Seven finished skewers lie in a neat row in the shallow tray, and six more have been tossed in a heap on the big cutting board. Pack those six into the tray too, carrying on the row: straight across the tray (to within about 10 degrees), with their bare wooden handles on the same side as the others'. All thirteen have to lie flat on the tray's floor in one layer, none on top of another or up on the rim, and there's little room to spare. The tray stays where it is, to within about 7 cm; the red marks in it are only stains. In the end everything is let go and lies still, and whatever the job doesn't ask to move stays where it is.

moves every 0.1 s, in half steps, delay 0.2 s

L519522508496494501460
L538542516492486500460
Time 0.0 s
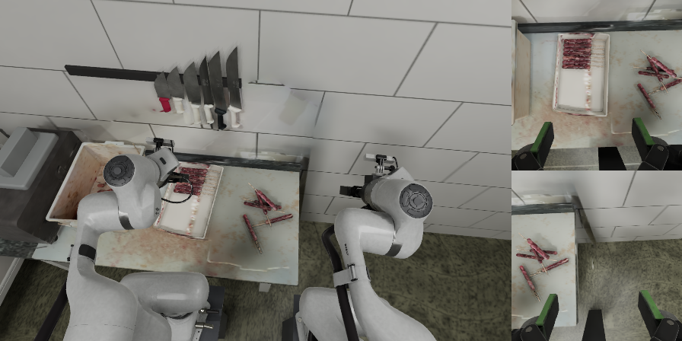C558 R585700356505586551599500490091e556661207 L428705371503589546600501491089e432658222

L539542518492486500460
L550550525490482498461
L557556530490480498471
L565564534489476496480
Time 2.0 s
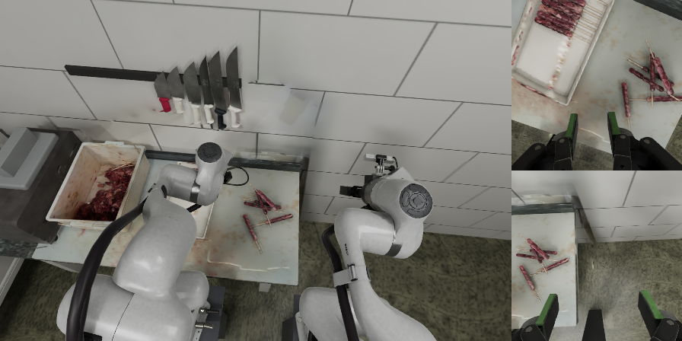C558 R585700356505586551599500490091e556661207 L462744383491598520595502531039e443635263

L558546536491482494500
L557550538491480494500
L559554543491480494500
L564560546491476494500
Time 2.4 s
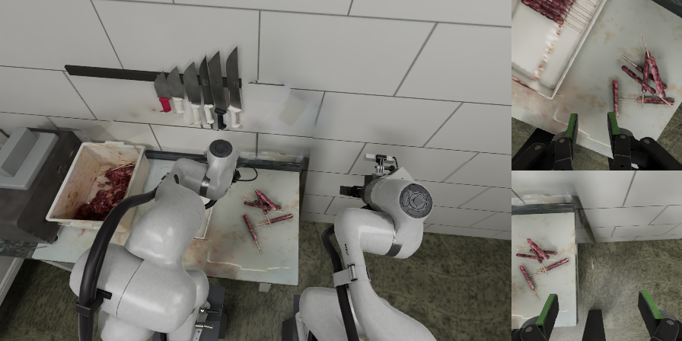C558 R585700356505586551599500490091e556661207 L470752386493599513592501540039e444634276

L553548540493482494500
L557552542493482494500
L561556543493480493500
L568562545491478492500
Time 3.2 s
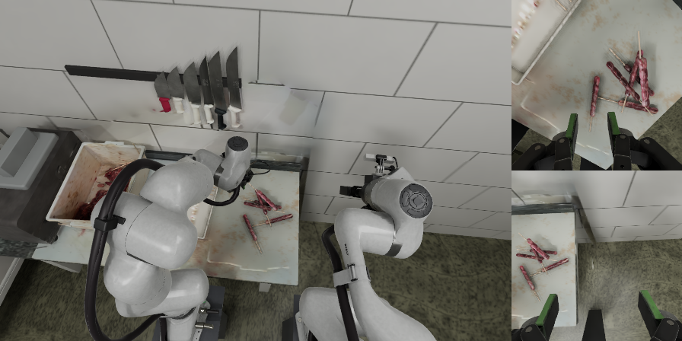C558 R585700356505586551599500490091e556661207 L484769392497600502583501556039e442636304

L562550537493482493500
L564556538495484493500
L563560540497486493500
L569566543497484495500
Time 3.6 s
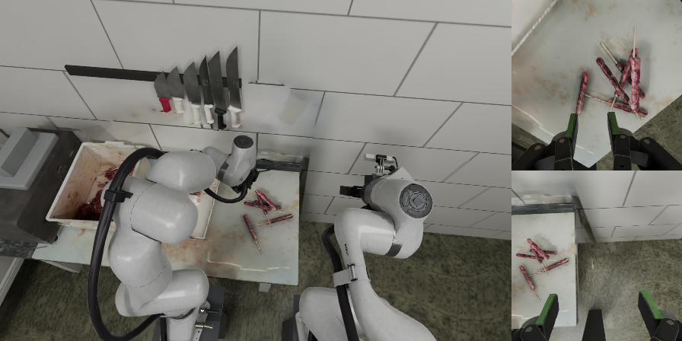C558 R585700356505586551599500490091e556661207 L492777395501600497577501563039e441641317

L555552538499488496500
L557558540500492498500
L557562542
L561570543
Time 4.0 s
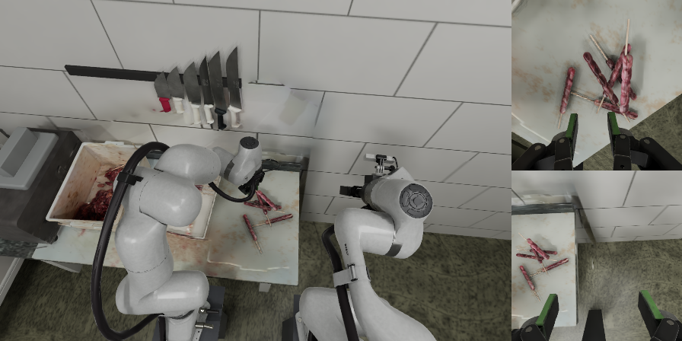C558 R585700356505586551599500490091e556661207 L500785398504600495574501568039e442647327

L552556537
L550562537
L547566538
L547570538
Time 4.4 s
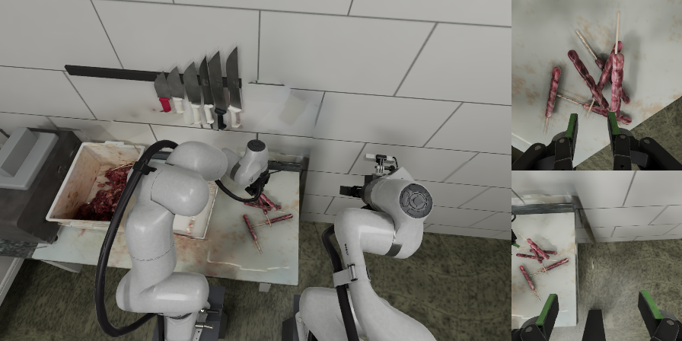C558 R585700356505586551599500490091e556661207 L507794400504600494573501568039e445654335

L544564536
L537558530
L527550528
L519542526
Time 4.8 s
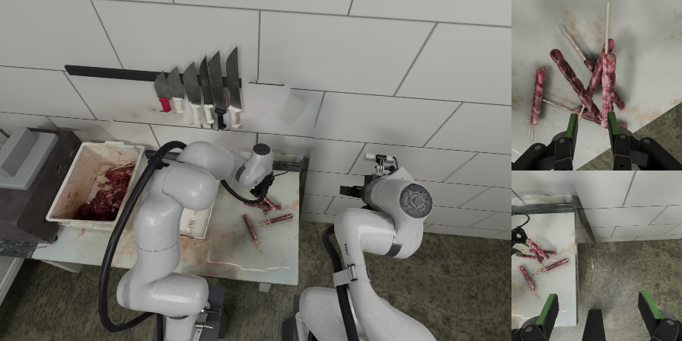C558 R585700356505586551599500490091e556661207 L512804402504600494573501568039e449661341

L515534526506498501500
L514526523506498501500
L514522523506500501500
L514520521506500501500
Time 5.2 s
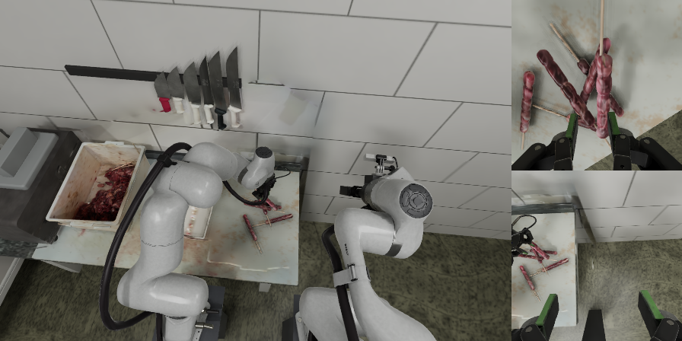C558 R585700356505586551599500490091e556661207 L514810403504600493573502568039e451666345

L514520521506500501500
L512520519506500501500
L510516518506498501500
L509510518506498501500
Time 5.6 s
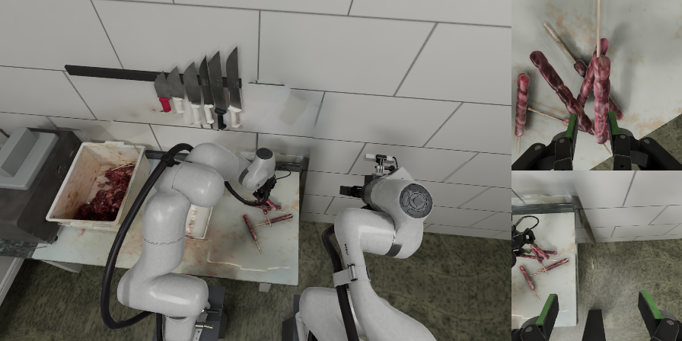C558 R585700356505586551599500490091e556661207 L515813404504600493573502568039e452668346

L509504518508498502500
L508502520507500504500
L507500518507500504500
L507500518505500503500
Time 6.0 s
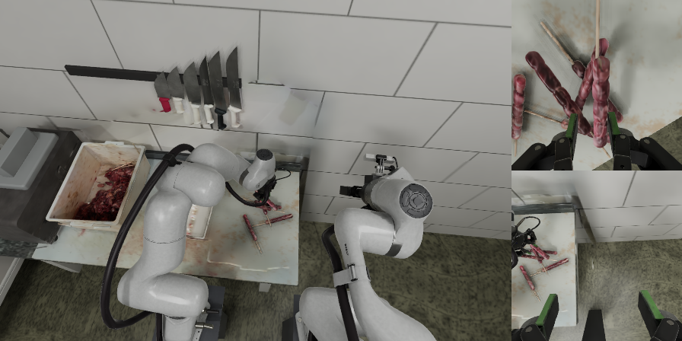C558 R585700356505586551599500490091e556661207 L515814404504600493573501568039e453669347

L505500513
L504500509
L501502504
hold
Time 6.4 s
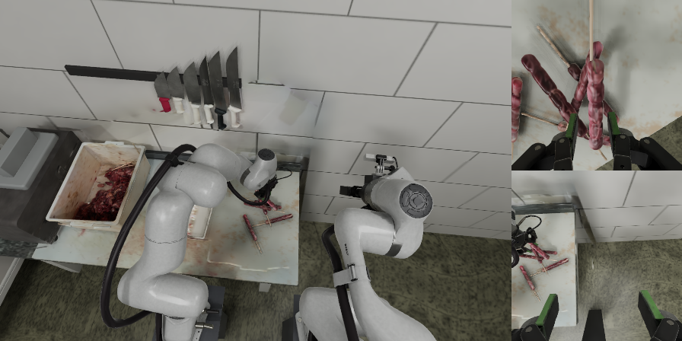C558 R585700356505586551599500490091e556661207 L516813406503600496573500568039e454669346

hold
hold
hold
hold
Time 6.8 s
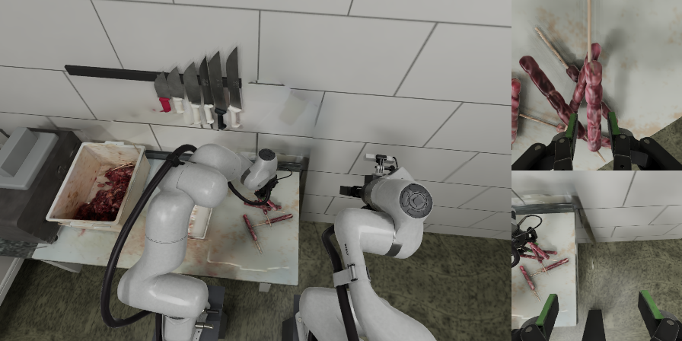C558 R585700356505586551599500490091e556661207 L515815406503600496573501568039e455671347

L502526500
L504552503
L504566503
L506570501
L508550502
L507526504
L505508505
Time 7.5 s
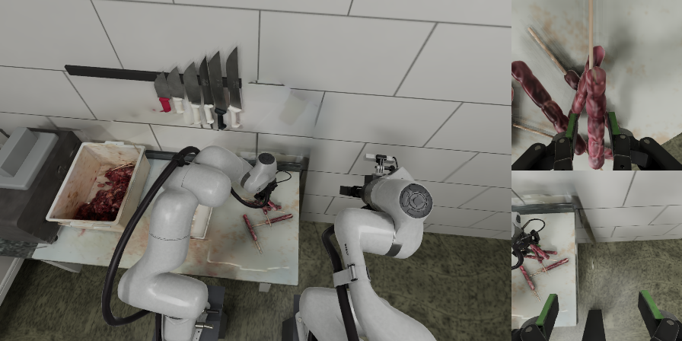C558 R585700356505586551599500490091e556661207 L515823406503600495573501568039e456675349

L503498507
L501496506502498498461
L502500502502498500461
L500500500502498500464
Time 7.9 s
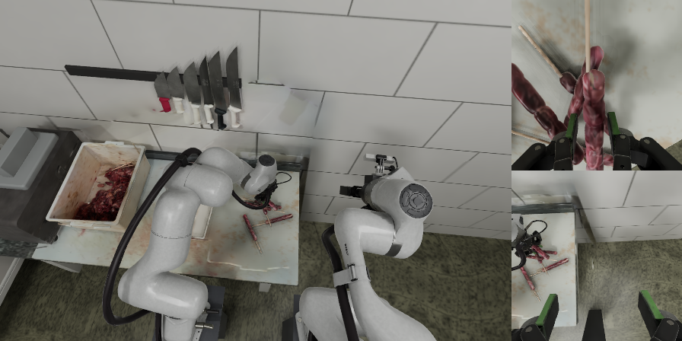C558 R585700356505586551599500490091e556661207 L516825406503600496573501568031e457677350

L500500498500500500474
L500484498500500500478
L500466498500500500479
L500444498500500500479
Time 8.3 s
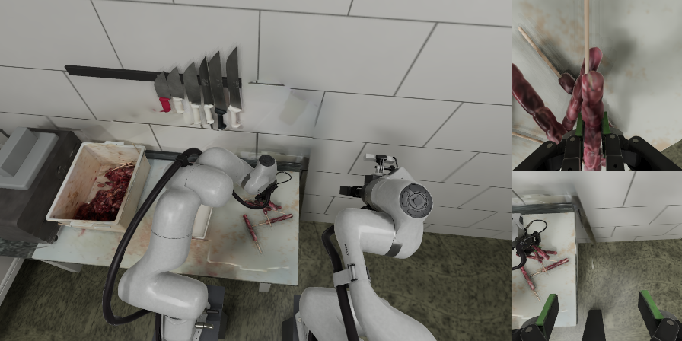C558 R585700356505586551599500490091e556661207 L516825406503600496573500569021e457677350

L499422496
L496414491
L491416482
L485436472493500503490
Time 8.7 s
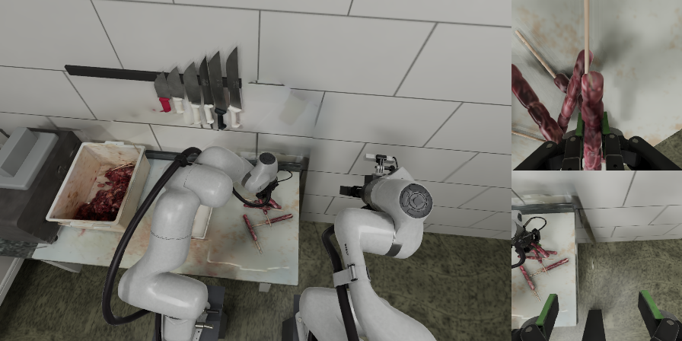C558 R585700356505586551599500490091e556661207 L518818410504600500573497568021e457674348

L484456468491498502490
L483474466490498500490
L484482468490498500490
L486484469490498500490
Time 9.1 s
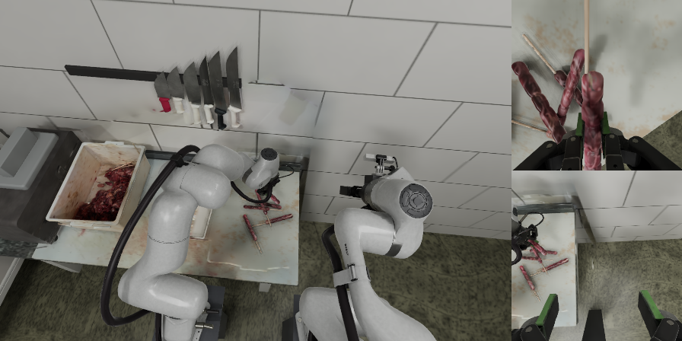C558 R585700356505586551599500490091e556661207 L518813410503600500573497568021e456670346

L488482471492500500490
L490482478494500501490
L493484484
L495488493
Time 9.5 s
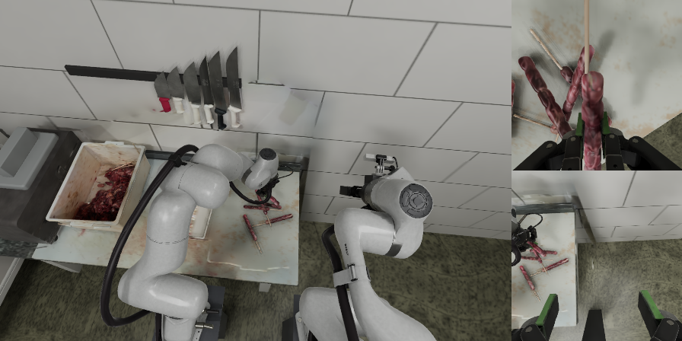C558 R585700356505586551599500490091e556661207 L517812407503600497572499570021e455669346

L496496497
hold
L502504502
L504506503
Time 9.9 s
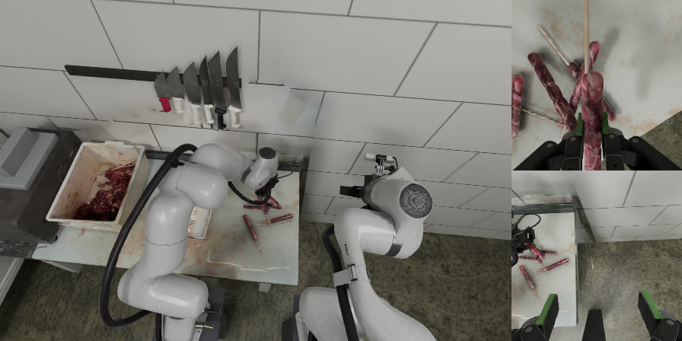C558 R585700356505586551599500490091e556661207 L516810406503600496572500569021e454667345

L503504505
L503504505
L503504505
L503504505
L503504505
L503504505
L481504504500516500490
L458504506500532500490
L436504505500544500490
L420504502500550500490
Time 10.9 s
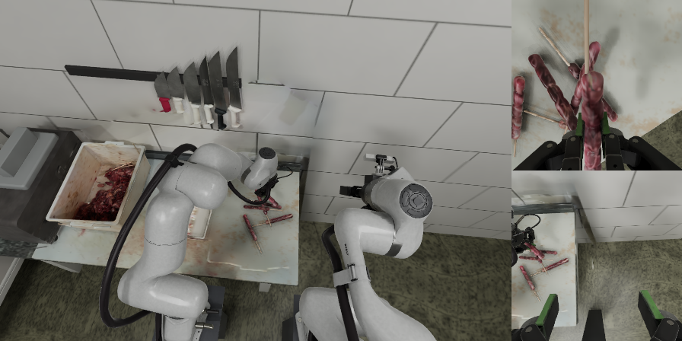C558 R585700356505586551599500490091e556661207 L513811407503600496578500562021e452667345

L417502497502554500490
L417498495502556500490
L422494494504558501490
L422490494506558501490
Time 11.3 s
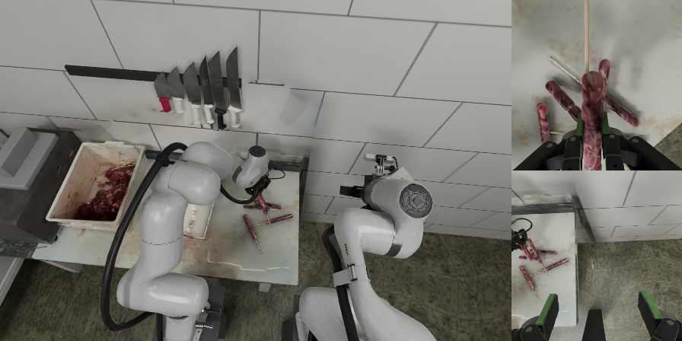C558 R585700356505586551599500490091e556661207 L501813408502600494592501540021e446667346

L422488494506558501490
L422486492506558499490
L424486492506558499490
L424488494506558499490
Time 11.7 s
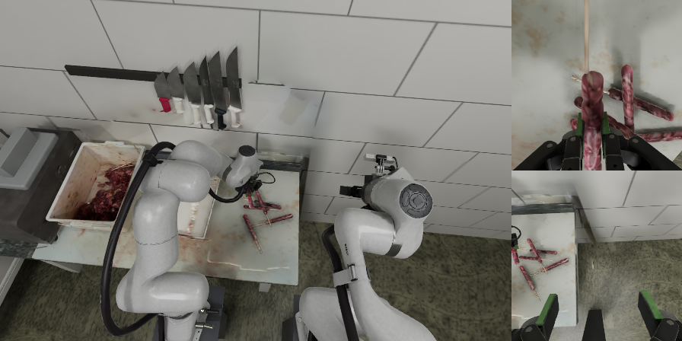C558 R585700356505586551599500490091e556661207 L489813408500600493599501513021e439665346

L426488495506558499490
L426490495507558497490
L427490495507558497490
L426490495509556498490
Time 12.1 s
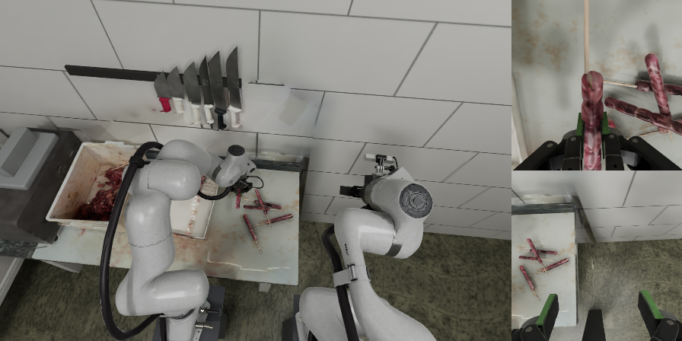C558 R585700356505586551599500490091e556661207 L478813408499600493599500485020e432664346

L427490495509556498490
L428490493506558499490
L430490494506558499490
L429490496506558499490
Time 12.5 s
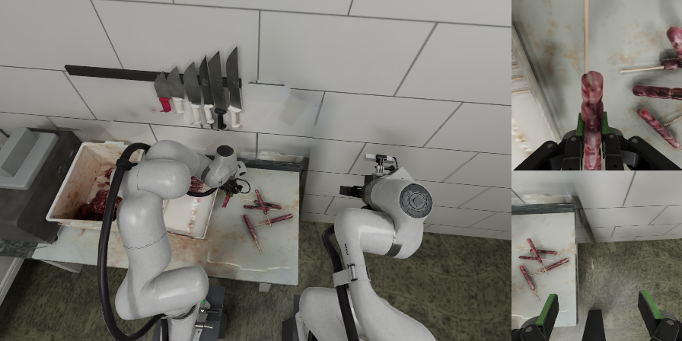C558 R585700356505586551599500490091e556661207 L467813408499600494592499461020e426663345

L429490496507558497490
L429490496507558497490
L429490496507558497490
L429490496506558499490
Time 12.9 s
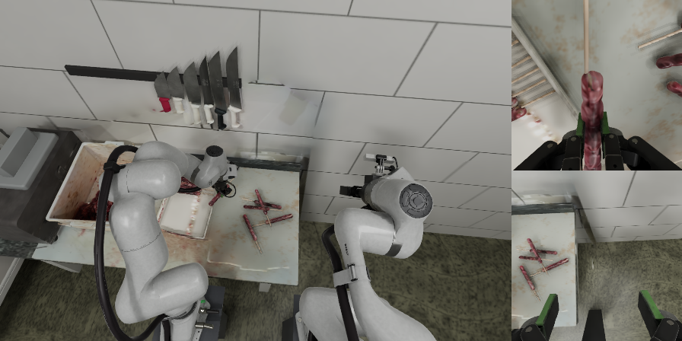C558 R585700356505586551599500490091e556661207 L455814409498600494578498437020e420663343

L429490496506558499490
L431490496506558499490
L433490496507558497490
L433490496507558497490
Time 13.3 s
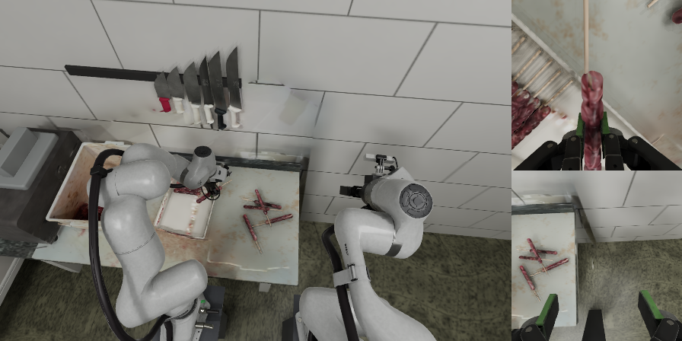C558 R585700356505586551599500490091e556661207 L442814409497600495554497416020e412663341

L433492496507558497490
L433494496507558497490
L433496496507558497490
L435498499507558497490
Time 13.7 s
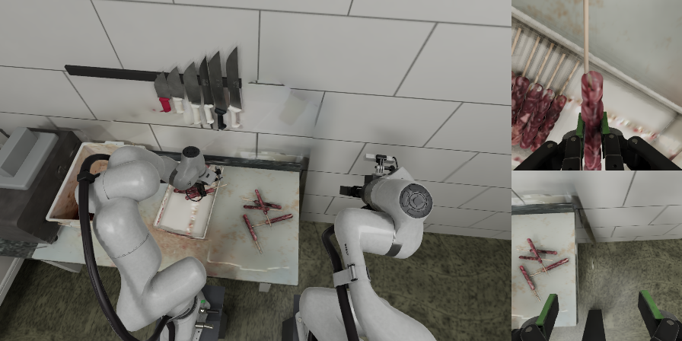C558 R585700356505586551599500490091e556661207 L430813409498600496529497404020e406663338

L437504499507558497490
L441510500505558497490
L445526501505552497490
L446538505505544497490
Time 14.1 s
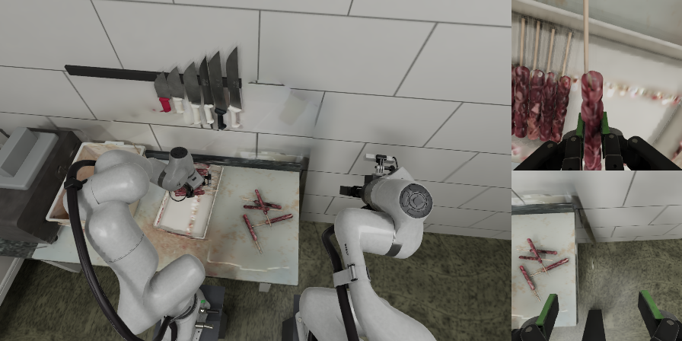C558 R585700356505586551599500490091e556661207 L418813408497600497502497400020e399664335

L461550510505530497490
L474560515507518497490
L490566516507510497490
L501568516506508499490
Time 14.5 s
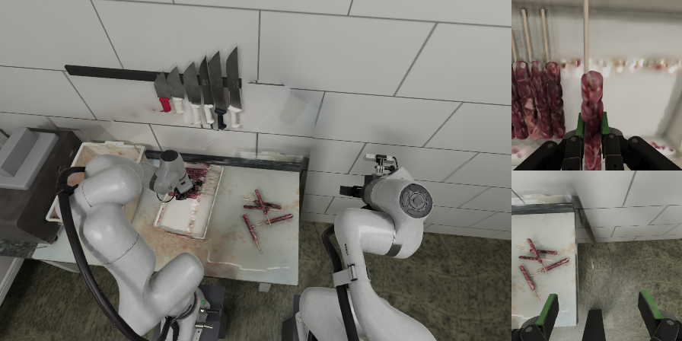C558 R585700356505586551599500490091e556661207 L411818407498600497488497401020e395667335

L507570516506506499490
L509570518506504501490
L509566518506502501490
L507564518506500501490
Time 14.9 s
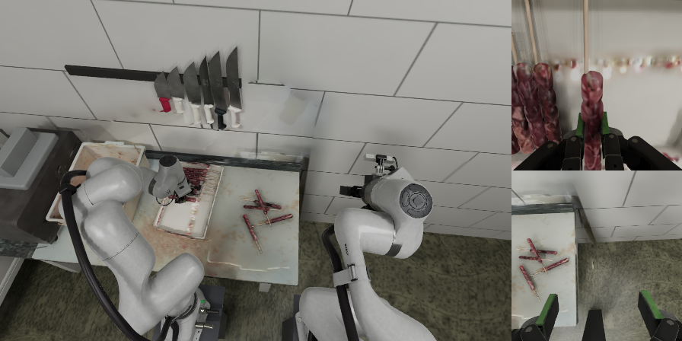C558 R585700356505586551599500490091e556661207 L410827407499600497486497401020e393673338

L507546518506500501490
L505530517506500501490
L505518517505500503490
L503510515507500504490
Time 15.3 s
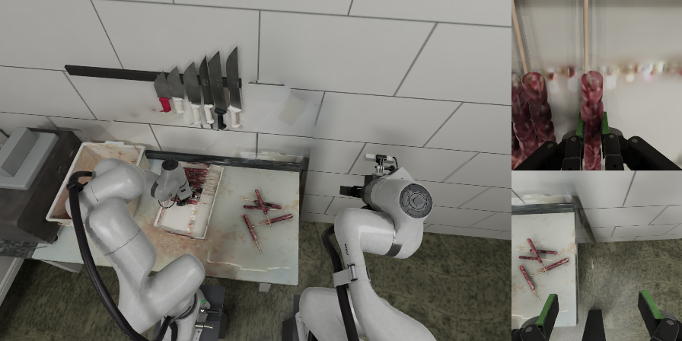C558 R585700356505586551599500490091e556661207 L411834407500600497485497401020e393678342

L503510513507500504514
L504510511505500503509
L505510507504498501509
L505508507
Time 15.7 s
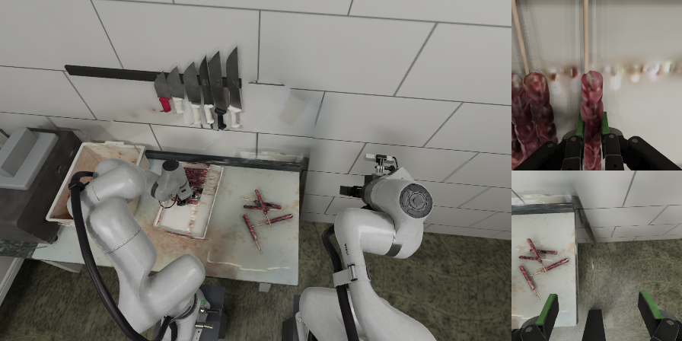C558 R585700356505586551599500490091e556661207 L411834408499600498484498401028e393679342

L503486505
L503464505
L504430503
L504398501
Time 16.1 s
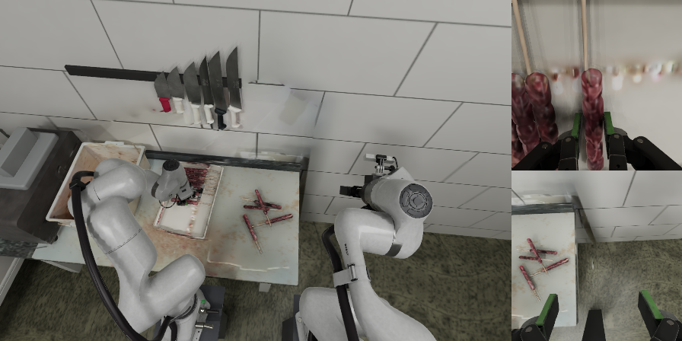C558 R585700356505586551599500490091e556661207 L411833410499600499485499401029e393677341

L502386490
L499386477
L498418469495502503500
L499450465493502503500
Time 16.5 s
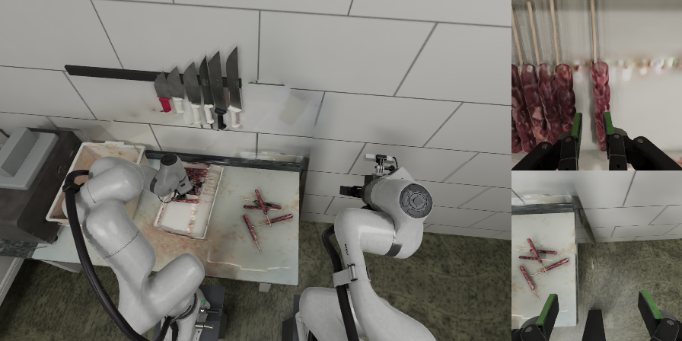C558 R585700356505586551599500490091e556661207 L411820414500600503486503401029e394671338

L501476465493502503500
L505488468494502501500
L504492472
L503490476
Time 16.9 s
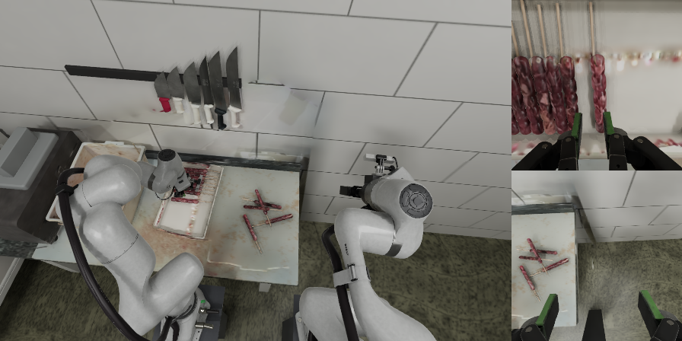C558 R585700356505586551599500490091e556661207 L411816412499600502486502401029e395666335

L500490482
L499488487
L499490494
L498494498
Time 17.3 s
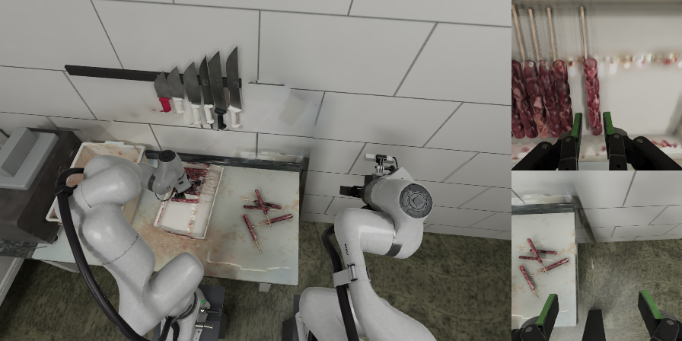C558 R585700356505586551599500490091e556661207 L411815409499600500485500401029e395665334

hold
hold
L502504502
L502504502
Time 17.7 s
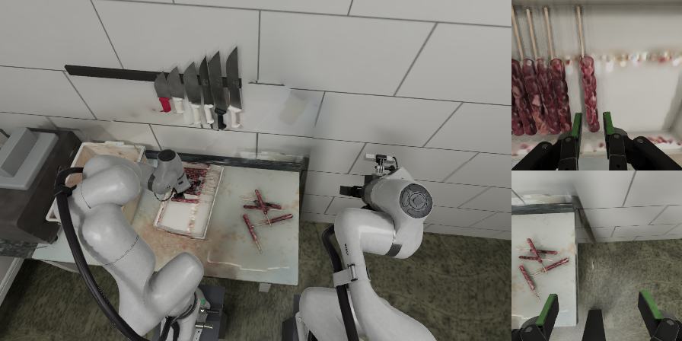C558 R585700356505586551599500490091e556661207 L411814409498600500485500401029e395664333

L502504502
L502504502
L502504502
L502504502
L502504502
L525494499500500498514
L548482496499500494514
L575482491500502492511
L589484486500502492500
